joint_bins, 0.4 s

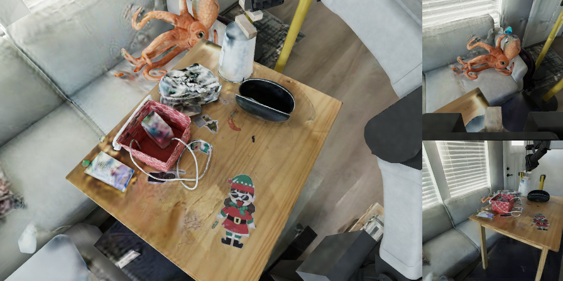R joints -18 135 141 -39 -1 -1, 595 -190 205, 80 -24 -55, -28 -96 0, 23. Camera 255 230 545, 34 -30 -89, -65 -76 1

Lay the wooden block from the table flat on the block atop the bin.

128 125 113 139 128 128 75
